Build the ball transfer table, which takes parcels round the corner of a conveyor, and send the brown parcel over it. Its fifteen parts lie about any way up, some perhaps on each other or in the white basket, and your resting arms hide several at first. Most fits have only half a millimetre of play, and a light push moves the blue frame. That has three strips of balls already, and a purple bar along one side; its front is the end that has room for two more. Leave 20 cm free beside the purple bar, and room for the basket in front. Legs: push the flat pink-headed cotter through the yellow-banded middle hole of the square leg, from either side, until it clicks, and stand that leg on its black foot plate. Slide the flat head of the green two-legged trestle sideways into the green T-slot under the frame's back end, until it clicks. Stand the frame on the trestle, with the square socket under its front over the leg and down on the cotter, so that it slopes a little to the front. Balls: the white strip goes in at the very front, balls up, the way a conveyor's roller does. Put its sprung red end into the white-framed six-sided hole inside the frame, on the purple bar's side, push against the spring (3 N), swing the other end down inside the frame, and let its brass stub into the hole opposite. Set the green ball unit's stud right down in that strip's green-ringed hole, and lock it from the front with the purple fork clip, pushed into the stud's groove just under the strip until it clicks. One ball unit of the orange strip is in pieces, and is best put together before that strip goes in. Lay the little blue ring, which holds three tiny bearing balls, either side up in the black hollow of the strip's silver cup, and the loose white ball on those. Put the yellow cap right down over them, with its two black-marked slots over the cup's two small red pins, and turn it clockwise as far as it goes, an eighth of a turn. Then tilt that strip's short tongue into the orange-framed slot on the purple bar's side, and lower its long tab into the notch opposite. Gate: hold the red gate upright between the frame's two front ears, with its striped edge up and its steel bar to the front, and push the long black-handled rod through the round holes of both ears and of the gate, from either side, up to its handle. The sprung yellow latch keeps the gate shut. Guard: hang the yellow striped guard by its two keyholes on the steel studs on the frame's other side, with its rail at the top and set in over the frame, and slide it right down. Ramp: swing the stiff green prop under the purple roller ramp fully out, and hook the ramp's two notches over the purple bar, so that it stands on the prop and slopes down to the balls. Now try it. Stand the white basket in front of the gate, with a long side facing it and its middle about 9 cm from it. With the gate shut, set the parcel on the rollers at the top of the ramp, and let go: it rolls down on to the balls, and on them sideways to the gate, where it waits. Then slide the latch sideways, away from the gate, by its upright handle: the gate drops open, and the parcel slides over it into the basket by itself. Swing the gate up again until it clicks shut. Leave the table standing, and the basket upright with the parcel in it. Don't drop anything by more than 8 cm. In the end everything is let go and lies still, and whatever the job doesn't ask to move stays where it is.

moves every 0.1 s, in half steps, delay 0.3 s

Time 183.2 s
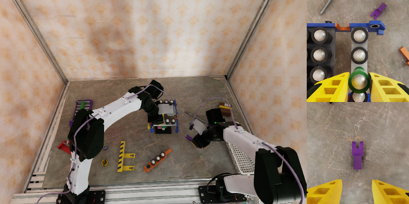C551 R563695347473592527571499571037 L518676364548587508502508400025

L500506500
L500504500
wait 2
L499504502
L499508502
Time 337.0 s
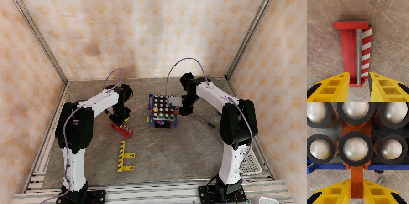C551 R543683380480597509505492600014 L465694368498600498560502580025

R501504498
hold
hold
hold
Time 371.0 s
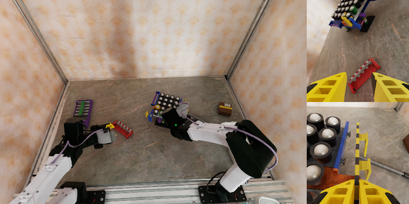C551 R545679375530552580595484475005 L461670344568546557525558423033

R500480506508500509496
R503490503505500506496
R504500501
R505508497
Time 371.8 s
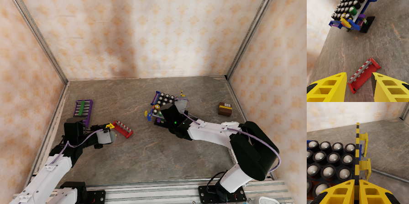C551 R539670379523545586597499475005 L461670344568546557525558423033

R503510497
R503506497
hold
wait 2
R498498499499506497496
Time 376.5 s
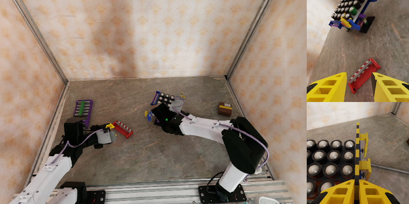C551 R537670378532548582593498464005 L461670344568546557525558423033

R496498501
R496496501
hold
R496498501
R493500502
R493500502
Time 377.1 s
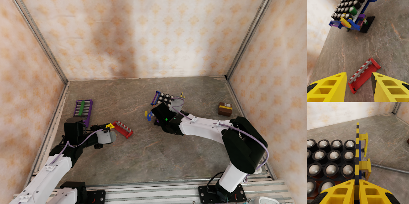C551 R537670378532548582593498464005 L461670344568546557525558423033

hold
hold
hold
R496500501
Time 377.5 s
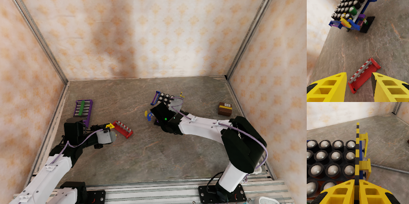C551 R536670379532548582593498464005 L461670344568546557525558423033

R493500502
R493500502
R493500502
R493500502
R493500502
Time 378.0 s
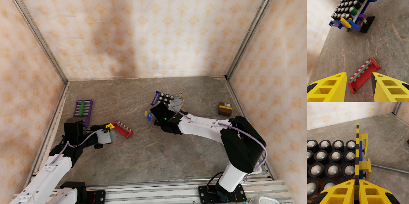C551 R536670379533548581593497464005 L461670344568546557525558423033

R494500500
R496500501
R496500501
R496500501
R496500501
R496500501
R496500501
R496500501
R496500501
R493500502
R491500503
R491500503
R491498503
R493500502
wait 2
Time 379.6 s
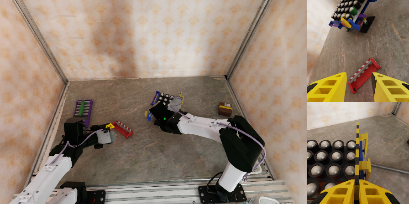C551 R535670379533548582593497464005 L461670344568546557525558423033

hold
R504504501
R508508502499498502496
R508508502
R506508502
R508508501
R508506501
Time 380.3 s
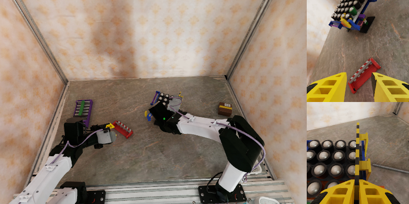C551 R535670379532548582594498465005 L461670344568546557525558423033

R508506502
R508506502
R508504502
R506502500
R504500499
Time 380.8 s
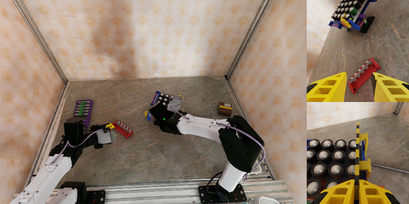C551 R535671379532547582594498465005 L461670344568546557525558423033

R504494499
R504492499
R504494499
R503494499
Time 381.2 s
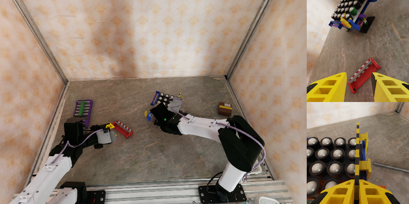C551 R535672379531549582594498466005 L461670344568546557525558423033

R503494499
R503494499
R504494499
R503498499
R503504499
R503504499
R503504499
R503504499
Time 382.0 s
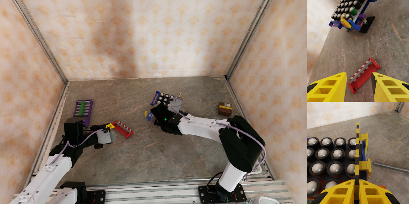C551 R535672379530549582594499466005 L461670344568546557525558423033

R503504499
R502502501
hold
hold
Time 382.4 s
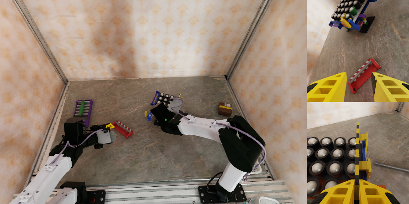C551 R535672379530549582594499466005 L461670344568546557525558423033

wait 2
R502506501
R504510501
R502510501
R502510501
R502508501
R502508501
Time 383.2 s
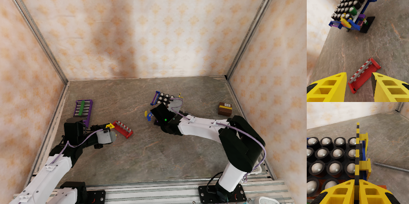C551 R535672379530549582594500466005 L461670344568546557525558423033

R502508501
R502508501
R502508501
R502508501
R502508501
R502508501
R502506501
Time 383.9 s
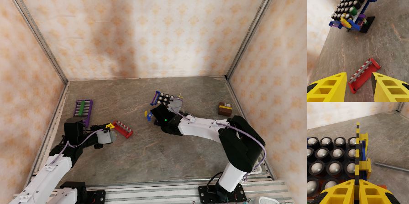C551 R535672379530548582594500466005 L461670344568546557525558423033

R502506501
R503506499
R503506499
R503506499
R503506499
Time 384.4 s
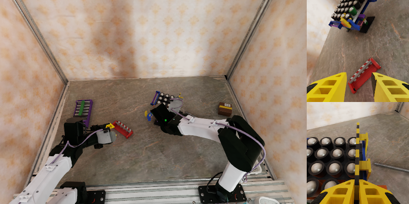C551 R535673379530548582594500466005 L461670344568546557525558423033

R503506499
R501504498
R501504498
R501504498
R506496495500496500496
R508488494503492503496
R511490491501488503496
R508490488499486502496
R509492486496484501496
R511492487494482498496
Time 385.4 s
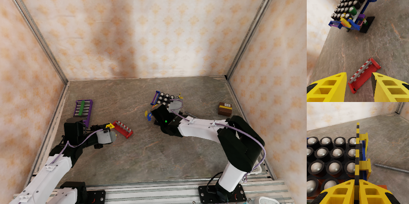C551 R535673379529546584594501467005 L461670344568546557525558423033

R511496485494480498496
R511498485492480498496
R509498486492484498496
R506498489492488498496
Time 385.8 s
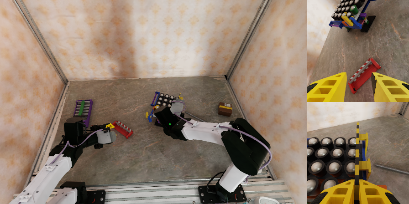C551 R536673378525545586596501472005 L461670344568546557525558423033

R505498491492492498496
R505498491492492498496
R505498491492492499496
R506498489492492499496
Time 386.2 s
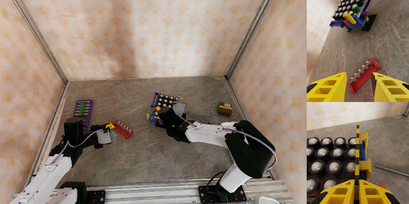C551 R537673378521544587597501476005 L461670344568546557525558423033

R503498490492494499496
R501498492494496498496
R500498494
R499498496
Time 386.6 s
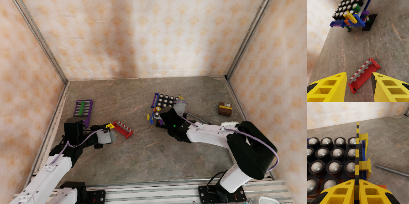C551 R537673377519546587597501478005 L461670344568546557525558423033

R499498496
hold
hold
hold
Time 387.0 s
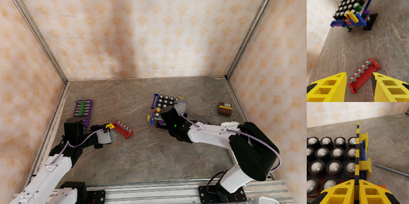C551 R538673377518547586598501479005 L461670344568546557525558423033

hold
R505500497500496500496
R508500494500492500496
R511500491501488498496
R511500491503484499496
R513502494503484499496
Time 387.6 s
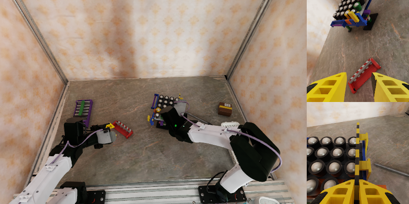C551 R538673376518548586598500480005 L461670344568546557525558423033

R512502495503482499496
R511502497503482499496
R511502497503484499496
R511504497504484499496
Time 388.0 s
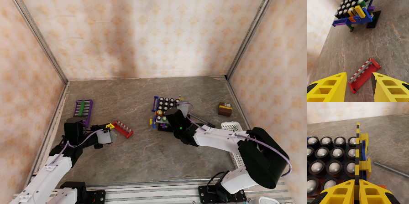C551 R540672374511549587599500487005 L461670344568546557525558423033

R511502497504484499496
R509502499504488499496
R504502501503492499496
R501502504
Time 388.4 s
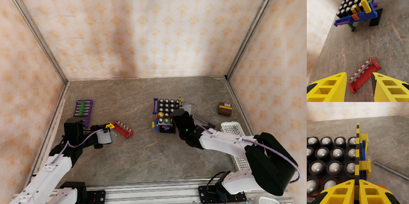C551 R542672373504549587600500495005 L461670344568546557525558423033

R501502504
R503502505
R503502505
R503502505
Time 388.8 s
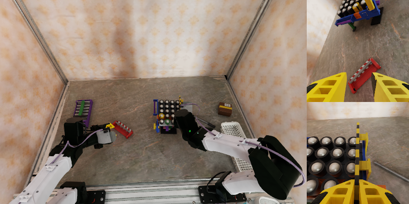C551 R542672372501549587600500499005 L461670344568546557525558423033

R501500504
hold
hold
hold
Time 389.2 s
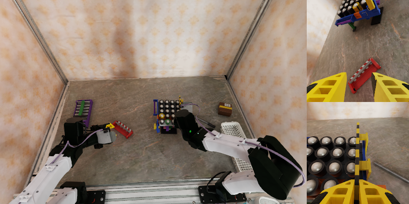C551 R543673372500548588600499500005 L461670344568546557525558423033

R499500502502502501518 L493498496490488499500
R499500502502502501518 L483498493479478500500
R499488504502502501514 L475496492471466499500
R496470505 L470494490465460499500
R496450507 L468498488460456500500
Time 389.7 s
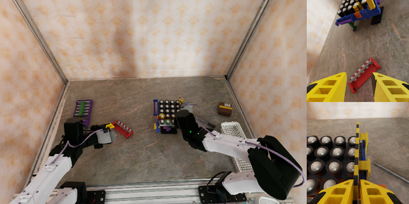C551 R543674372500549587600498501021 L461670344566547558527557422033

R495426509506502506500 L464504487456454501500
R486392512510500507511 L465508485456456501500
R481368513510498509511 L464508482458456501500
R481380508508498507506 L470508482464464501500
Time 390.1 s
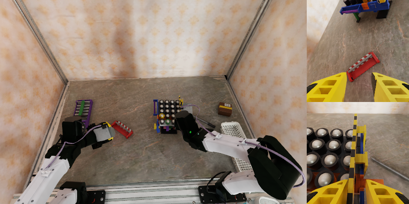C551 R544675371502552586600495501021 L458668344557554561539548421033

R463398509501492503500 L472508483466464502500
R447416508494484498500 L472508483466464502500
R440424510492482498500 L473506485468466500500
R420448508489474494500 L471506485466466500500
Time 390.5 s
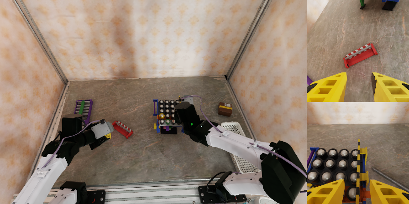C551 R542660373500550587600497501032 L453667342545565561553535423033

R407474502484468491500 L469506484466464502500
R416486500484472491500 L474506483468468502500
R410488499486470491500 L472506483468466502500
R406488497485468493500 L471506480466464502500
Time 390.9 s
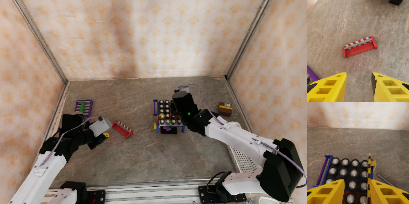C551 R532652376493555583599494512032 L450667342537572558564526427033

R411488497489470496500 L473506481470468503500
R408494494489470496500 L473504479470466503500
R404502490487470496500 L471504478468466502500
R406500491489470496500 L473504479470468503500
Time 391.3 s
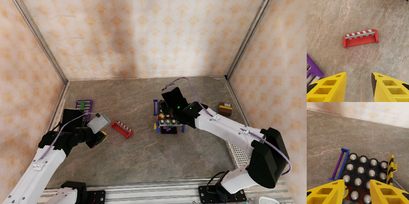C551 R522654377486562577596491525032 L448666341530579554572518433033

R406506487489470496500 L471504478470466503500
R407510483489470496500 L470504476469466505500
R407510483490470499500 L469504478469466505500
R405516480488470498500 L469502478469466505500
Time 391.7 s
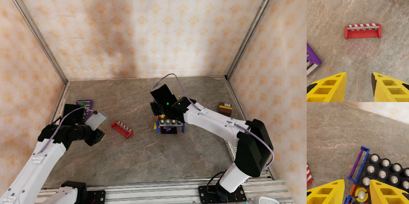C551 R509659376478571567591489541032 L445666340523585547581510443033

R408522479488470498500 L468502475469466505500
R406524478488470498500 L469502473469466505500
R408532473488470498500 L467502473467466504500
R409536469488470498500 L467502471467464504500
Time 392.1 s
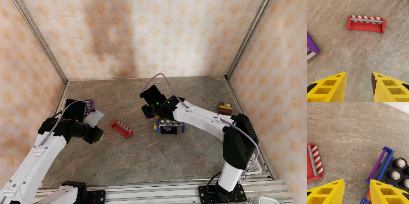C551 R497665374472577558583489554032 L443665340517590540588505452033

R410538467488470498500 L467502471467464504500
R430518476493478502500 L474502471473474504500
R435522475493480502500 L479504472479482506500
R435528475493480502500 L483504474486488506500
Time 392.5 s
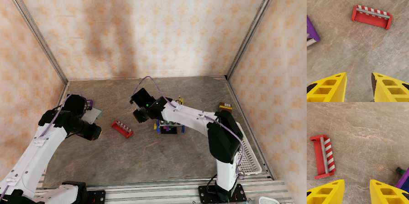C551 R487674371469582547575491566032 L440664339512594531594500465033

R426538474493478502500 L486504479488490505500
R435532475493480502500 L487502481490492505500
R446526479496484505500 L487502481490492505500
R452514485499488508500 L490502484492494504500
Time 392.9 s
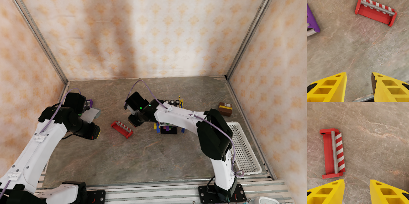C551 R481682367467586540568493573032 L439664338510596528595499469033

R453510489501490509500 L493502489495496503500
R453516489501492509500 L495502494
R456518488501492509500
R459514489501494509500
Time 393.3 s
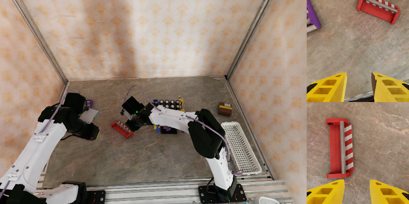C551 R478687365466588535564494577032 L438664336508596526596499472033

R463512490502494507500
R466516489500494506500
R466522487501494504500
R466520487501494504500
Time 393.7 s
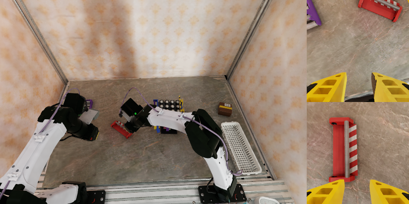C551 R476690364465588533562495578032 L437665336507597524596500473033

R468514488501494504500
R472508489500496506500
R472504489502496507500
R473502491502496507500
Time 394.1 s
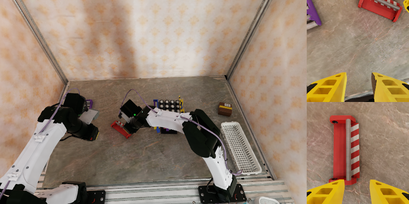C551 R475693364465588532561496579032 L437665336507597524596500473033

R473502491503498505500
R473500491503498505500
R477500493
R484498497
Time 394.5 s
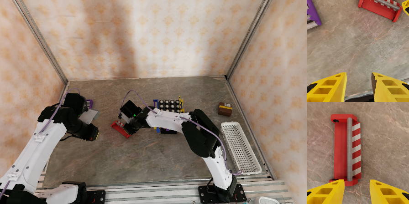C551 R474693364464588532561496579032 L437665336507597524596500473033

R491494503
R496492507
R498494506
R499496504
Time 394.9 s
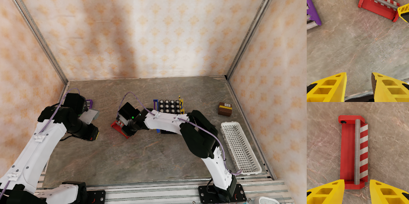C551 R472694362463587532559496581032 L437665336507597524596500473033

R499496504
R499494504
R499496504
R499496504
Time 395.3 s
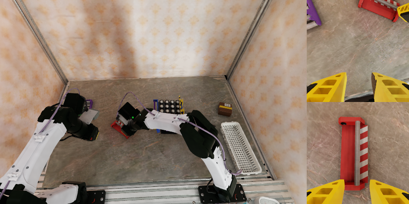C551 R472694362462587532559496580032 L437665336507597524596500473033

R499496502
hold
hold
hold
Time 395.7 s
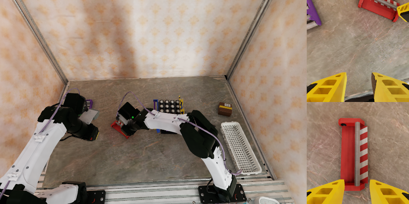C551 R471694362462587532560497580032 L437665336507597524596500473033

R496510505
R491520508
R489530509
R489532509
R491524508501500503500
R491514510
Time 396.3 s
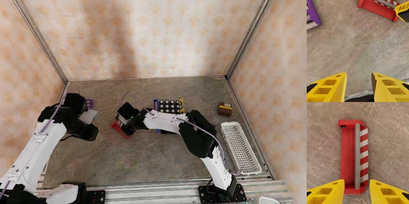C551 R471695363462587532560497580032 L437665336507597524596500473033

R490508512
R493514510
R494518511
R494516511
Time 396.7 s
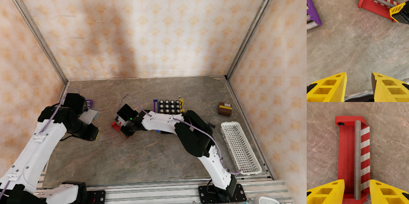C551 R469699364462587532560497580032 L437665336507597524596500473033

R496508511
R497502510
R499498508
R500498506
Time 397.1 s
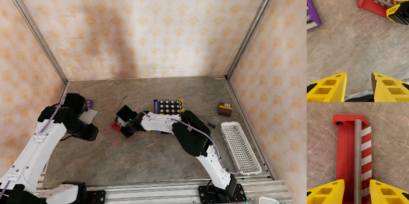C551 R468702364462587532560497580032 L437665336507597524596500473033

R501500504
hold
hold
R499506504
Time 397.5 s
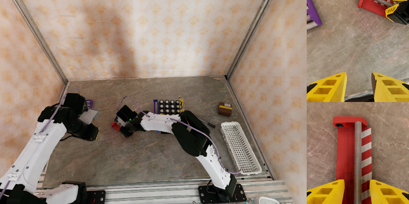C551 R468702365462587532560497580032 L437665336507597524596500473033

R498512506
R496514505
R497510503
R497504503
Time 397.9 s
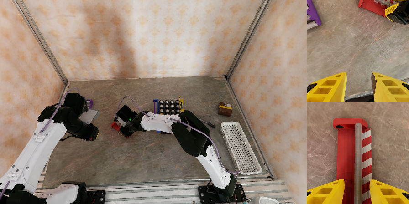C551 R467702365461586533560497580032 L437665336507597524596500473033

hold
R499498502
hold
hold
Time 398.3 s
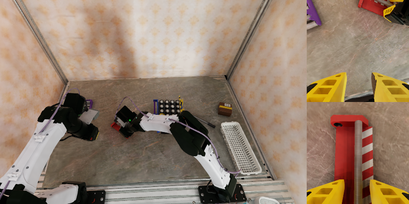C551 R467704365462586532560497580032 L437665336507597524596500473033

R502500501500500500468
R502500501500500500468
R502486501500500500488
R503470499500500500492
